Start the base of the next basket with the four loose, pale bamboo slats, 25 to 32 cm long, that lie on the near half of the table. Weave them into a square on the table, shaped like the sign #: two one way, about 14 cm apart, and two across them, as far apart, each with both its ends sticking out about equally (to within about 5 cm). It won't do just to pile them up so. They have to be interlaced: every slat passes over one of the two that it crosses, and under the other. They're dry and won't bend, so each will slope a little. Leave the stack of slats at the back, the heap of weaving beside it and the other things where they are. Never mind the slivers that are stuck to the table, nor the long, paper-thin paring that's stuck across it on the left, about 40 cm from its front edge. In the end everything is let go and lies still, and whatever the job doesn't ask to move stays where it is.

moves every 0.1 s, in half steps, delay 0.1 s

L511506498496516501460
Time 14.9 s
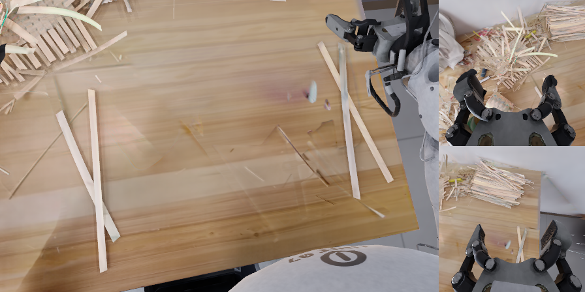C576 R583665332473556578594500533121e621660216 L436661308508558581599505487120e461653190

L523512496489530500460
L521514495488536504460
L523514496488536504460
L521516495487536506463
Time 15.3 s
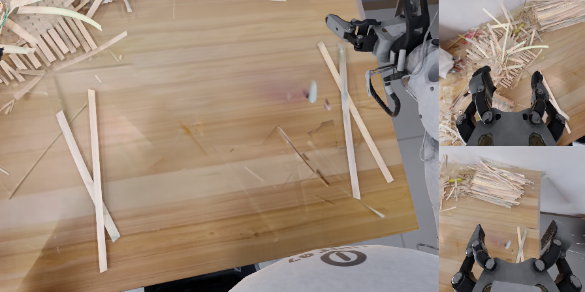C576 R583665332473556578594500533121e621660216 L441663307524563574594504466071e454650191

L521516495489536507477e421454506
L523514496489536507492e416444504
L520520490487538508500
L524518494488538509500
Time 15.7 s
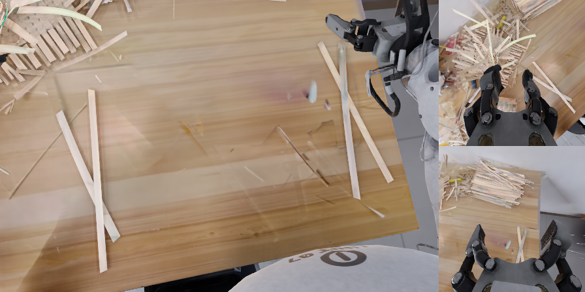C576 R583665332473556578594500533121e621660216 L446666306539570560581504442041e440642193

L521516495490536509500e444448526
L523514496490536509500e441440528
L520518492490538511500
L524516494490538509500
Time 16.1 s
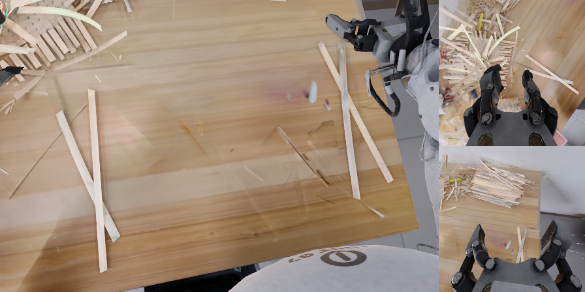C576 R583665332473556578594500533121e621660216 L451669305549576543562504422041e430631199

L523514496492536510500e441410540
L520512497493536512500
L510518489492536516500
L513520488492538516500
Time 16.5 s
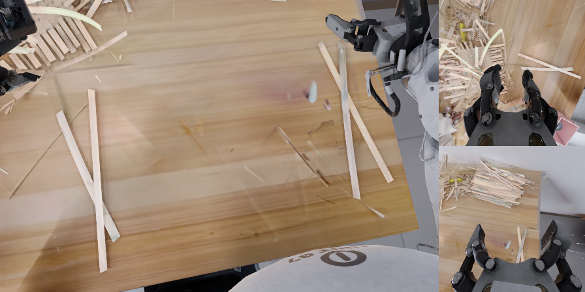C576 R583665332473556578594500533121e621660216 L458671305554580526540503408041e420615208

L513518488494542517500e483352583
L511518487495546519500e500350594
L505520485494550521500e517358600
L502520484495552526500e529370602
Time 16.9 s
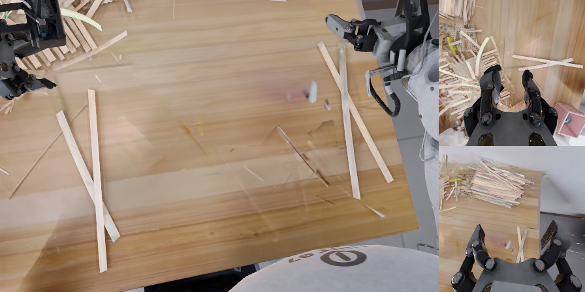C576 R583665332473556578594500533121e621660216 L466675304554584511517502401041e418595222

L497518484497554526500e539384597
L496516488499552527500e544412584
L500514494500546523500e544444567
L511514498500540517500
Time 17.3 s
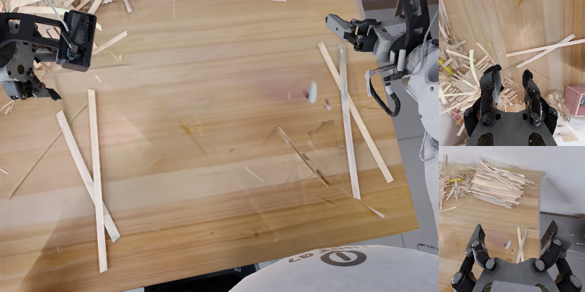C576 R583665332473556578594500533121e621660216 L468678302543590495486502401041e423581235

L518518496502536513500
L520520497502536511500
L521522495502536511500e538480541
L521524495504536512500e544474543
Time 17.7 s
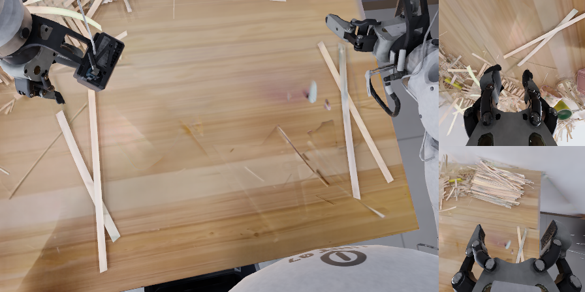C576 R583665332473556578594500533121e621660216 L472682301532594487460501409041e430579243

L514522497506538513500
L515524495505538510500
L517524495505538510500
L515526495507538511500e543480533
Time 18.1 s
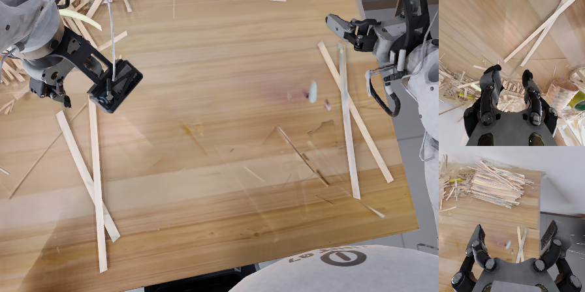C576 R583665332473556578594500533121e621660216 L475687301518597484434500425041e438575251

L513528494507538509500e544480531
L506528494507538509500
L506528496507536509500
L508528495508536507500
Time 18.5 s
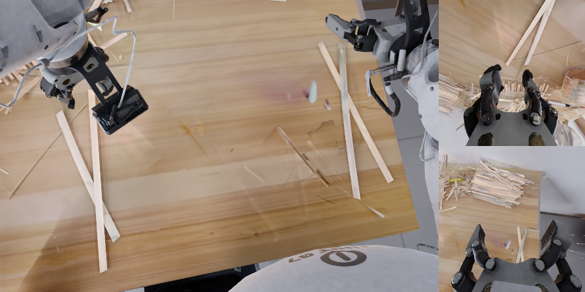C576 R583665332473556578594500533121e621660216 L478691301509599486418499442041e445573256

L508532495509538505500
L504532495511538506500
L502532494511536506500
L503530492509536505500
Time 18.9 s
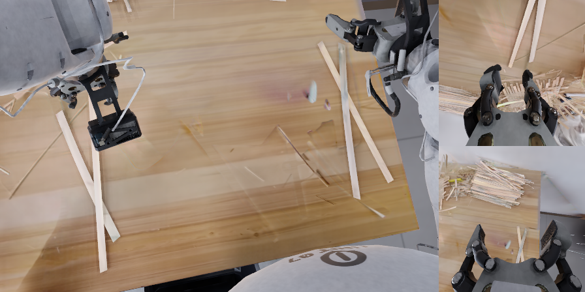C576 R583665332473556578594500533121e621660216 L479697302501600493406499466041e448574259

L502528494508532503500
L502522494506522502500
L499518496504514501500
L501516496502510501500
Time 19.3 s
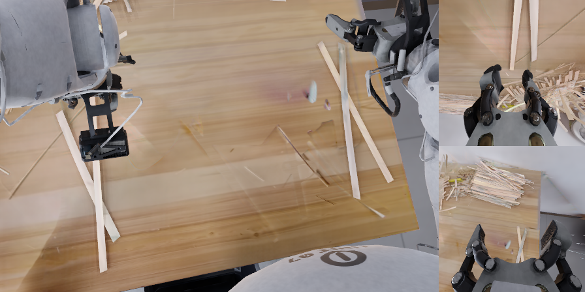C576 R583665332473556578594500533121e621660216 L480701301498600498401498485041e450575260

L501516496502508501500
L501518498502510501500
L499518497502510501500
L499512497
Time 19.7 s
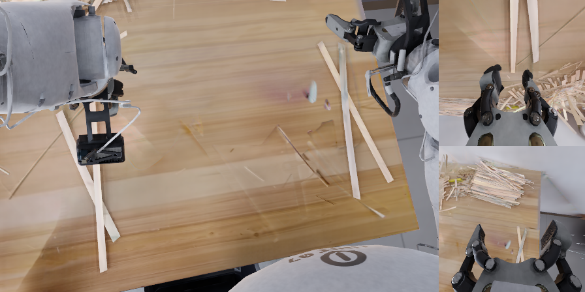C576 R583665332473556578594500533121e621660216 L480704301498600500400498492041e451576261

L501504498
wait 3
L498506499
L496512501
L496510499
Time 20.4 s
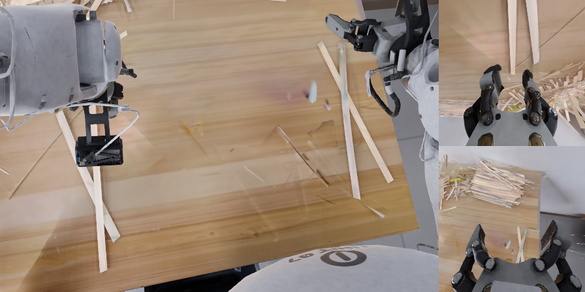C576 R583665332473556578594500533121e621660216 L480706301497600501400497493041e452577261

L498510499
L500514500
L500516500
L498516499
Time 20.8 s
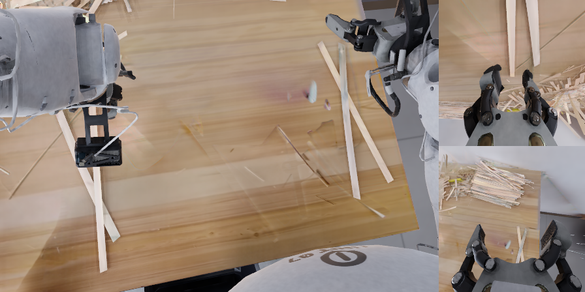C576 R583665332473556578594500533121e621660216 L480708301497600501400497493041e452579261

L498512499
L498510499
L500508500
L500508500
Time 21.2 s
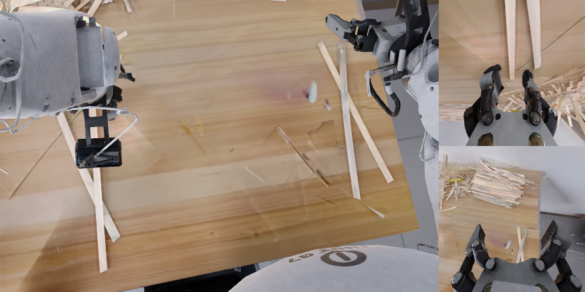C576 R583665332473556578594500533121e621660216 L479710301497600500400497493041e452581262

L500508500
L500508500
L500508500
L500506500
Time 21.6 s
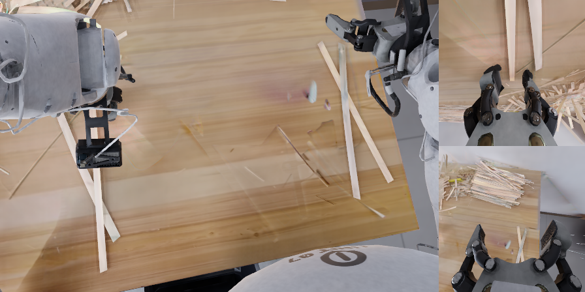C576 R583665332473556578594500533121e621660216 L479712301497600500400497493041e453582262

L500506500
L500508500
L500508500
L500508500
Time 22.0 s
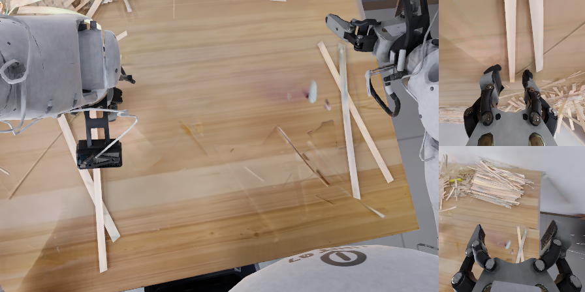C576 R583665332473556578594500533121e621660216 L479713301497600500400497493041e453583262

L500506500
L500500500
hold
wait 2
L500502500500500500460
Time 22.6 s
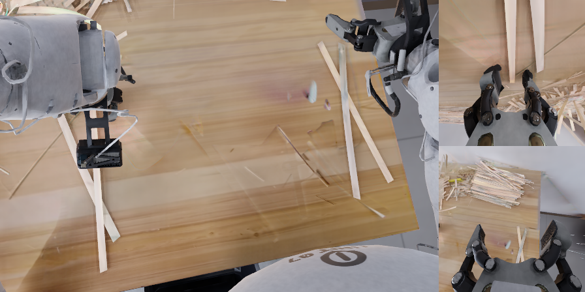C576 R583665332473556578594500533121e621660216 L479713301497600501400497493041e453583262

L500502500500500500460
L500502500500498500472
L497502501500498500491
L499502502500500500491
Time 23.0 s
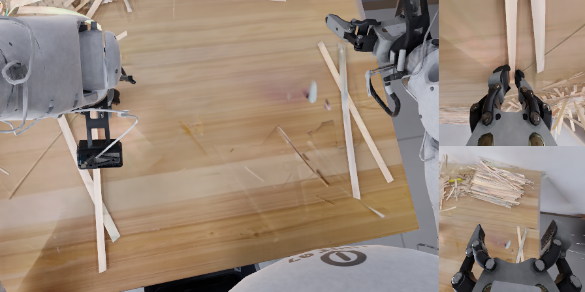C576 R583665332473556578594500533121e621660216 L480713301497600501400497493010e453583262

L500500500500500500491
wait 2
L504482499
L508462501
L535458510500502500491
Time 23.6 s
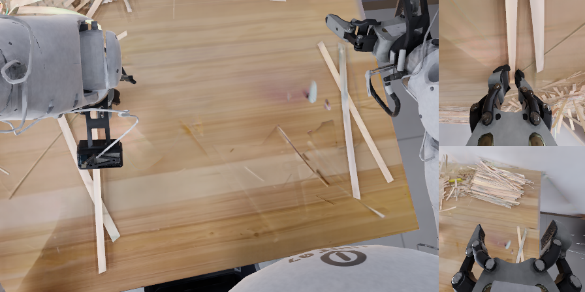C576 R583665332473556578594500533121e621660216 L480712300497600500400497493010e454582262

L560466517500504500491
L567476516501506498491
L567486516
L570492519500504500491
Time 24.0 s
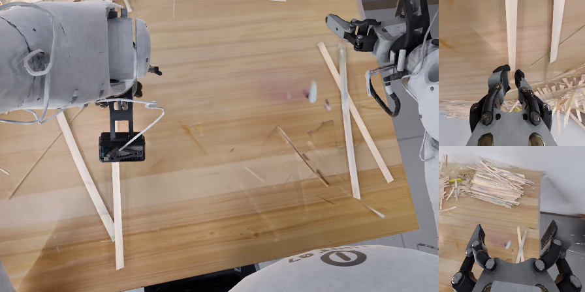C576 R583665332473556578594500533121e621660216 L490706303497600501400497495010e458579264

L579496518500506500491
L577498517
L575500516501504498491
L575500516501506498491
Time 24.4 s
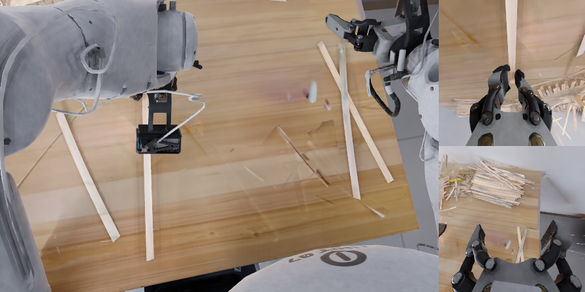C576 R583665332473556578594500533121e621660216 L504705306497600501400497498010e467582267

L571506515
L565508513498504499491e540530506
L554510511
L543508509
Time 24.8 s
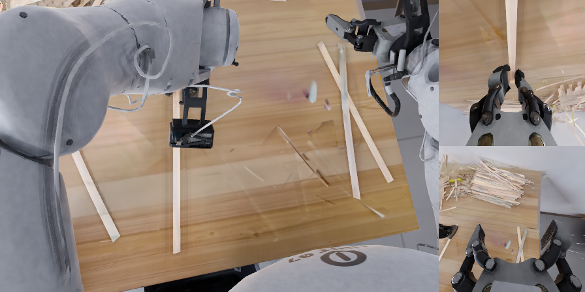C576 R583665332473556578594500533121e621660216 L517707309497600501400497501010e475586269

L531506507
L520510503500502500491
L514516503
L508516501
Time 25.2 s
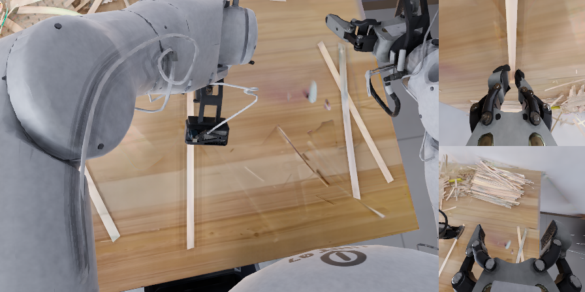C576 R583665332473556578594500533121e621660216 L523709311497600501400497502010e480590269

L506516500
L506514500
L506514500
L506514502
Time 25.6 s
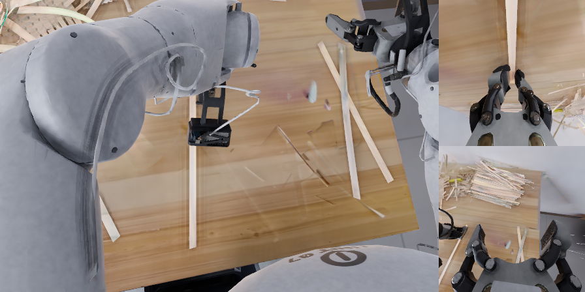C576 R583665332473556578594500533121e621660216 L524712311497600501400497502010e482592269

L504508501
hold
hold
hold
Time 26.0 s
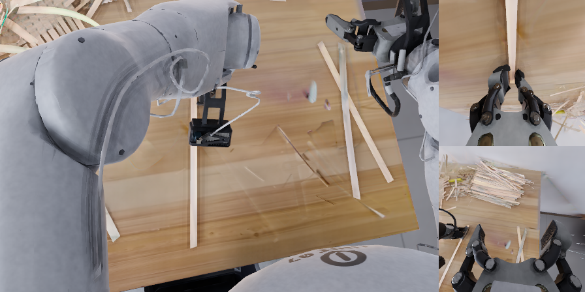C576 R583665332473556578594500533121e621660216 L525713311497600501400497502010e483594269

hold
L500500500500502500532
L500498500500502500532
L495478496500498500525
L491460490500494500507
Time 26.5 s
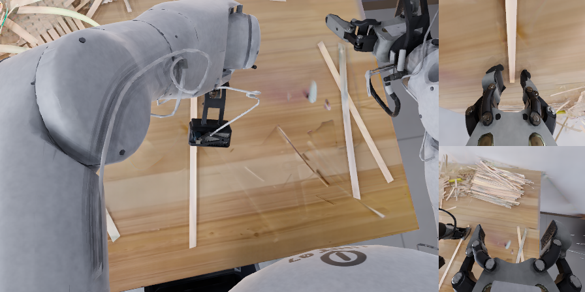C576 R583665332473556578594500533121e621660216 L525712310497600500400497503036e482593269

L471464475501490498500
L456476458501488498500
L447484447498486499500
L451490446498488499500
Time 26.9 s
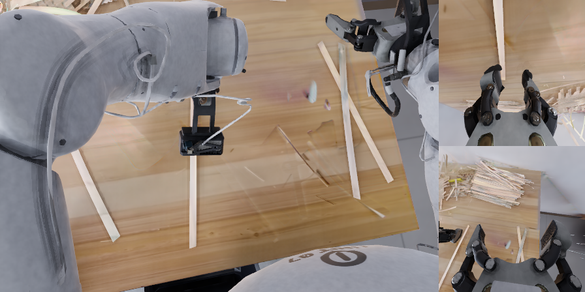C576 R583665332473556578594500533121e621660216 L518707305497600501400497495040e473587268

L449494447500488500500
L448498445500486500500
L467498462498490499500
L467498462498492499500e470482489
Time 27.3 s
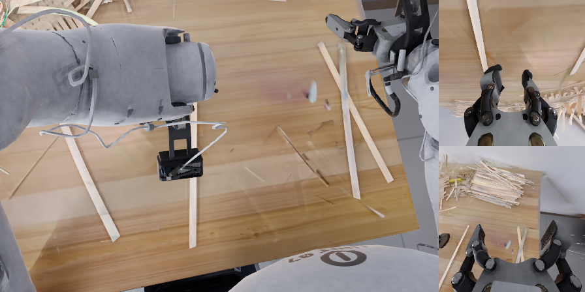C576 R583665332473556578594500533121e621660216 L507706295497600501401497486040e460584265

L456498457501488498500e463478485
L441498445500486500500
L462498463498492499500
L465498462498492499500
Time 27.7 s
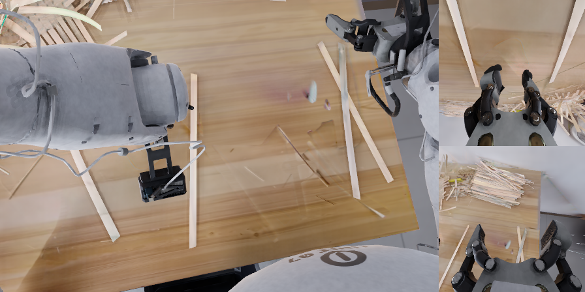C576 R583665332473556578594500533121e621660216 L498706286497600500402497478040e452581261

L456498458500488500500
L446500444498484499500e457486472
L465500462498490499500e478484484
L464504464500492500500
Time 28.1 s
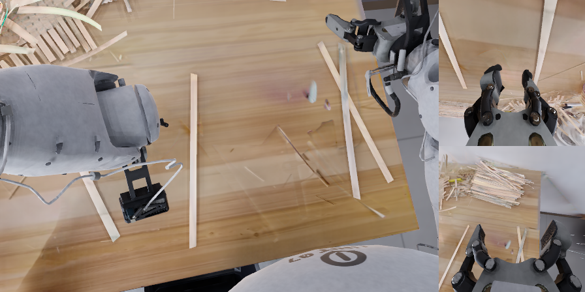C576 R583665332473556578594500533121e621660216 L490706279497600500404498471040e445580257

L462506465500490500500
L458508457497488501500
L469506468500490500500
L478504473500494500500
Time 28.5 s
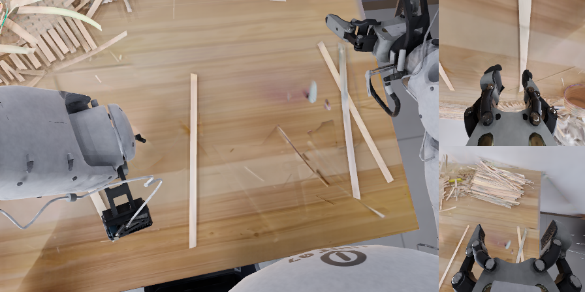C576 R583665332473556578594500533121e621660216 L483707273497600500406497465040e440579254

L487512483498496499500
L493516489
L492518493500496500500
L494516494
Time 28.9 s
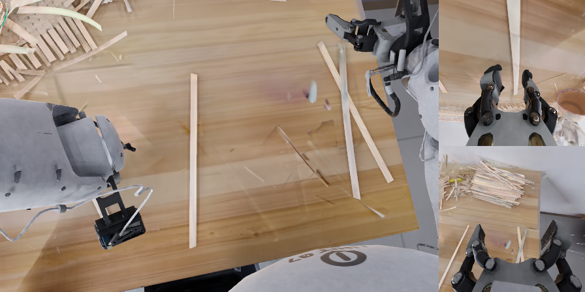C576 R583665332473556578594500533121e621660216 L480709270497600500407497462040e438580252

L494514494
L494514494501496498500
L494514494
L496512494
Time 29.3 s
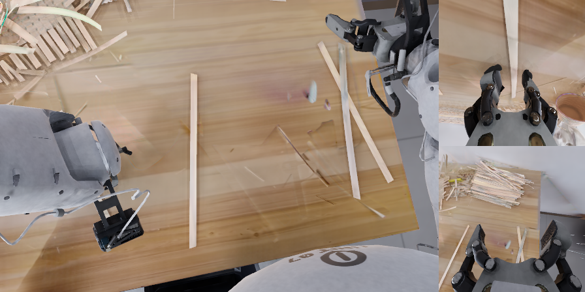C576 R583665332473556578594500533121e621660216 L479712269497600500408498460040e437582252

L497506497
hold
hold
hold
L500502500500498500460
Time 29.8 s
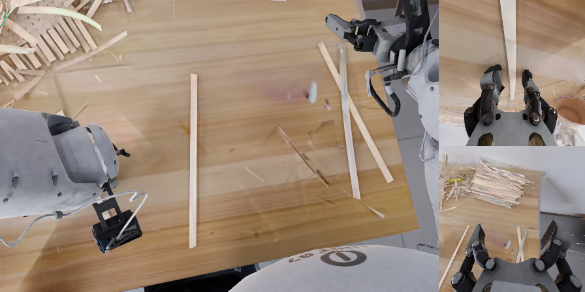C576 R583665332473556578594500533121e621660216 L479713268498600500408498460040e437583251

L500502500499496502460
L499502497497496501473
L501502498498500499489
L501502498500500500489
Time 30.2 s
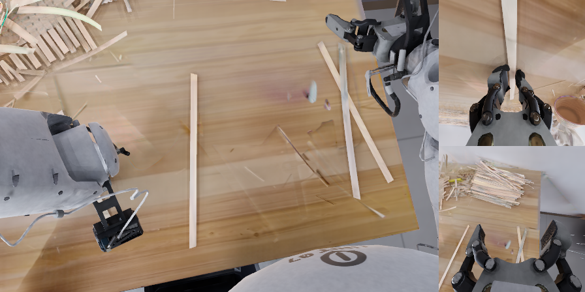C576 R583665332473556578594500533121e621660216 L479713269497600500409497459012e437583251

L501500498500500500489
hold
L504482501500492500490
L506462502500484500490
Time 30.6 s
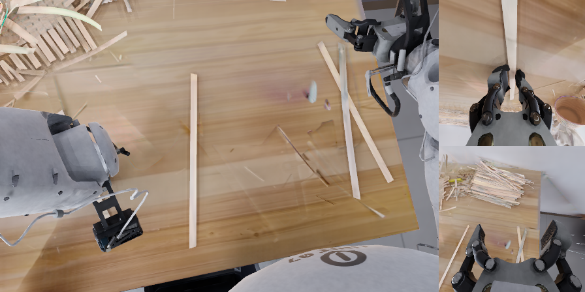C576 R583665332473556578594500533121e621660216 L479713269497600500409497458012e437583251

L525460518500472500490
L540468529500464500490
L551480535503464499490
L552488534503464499490
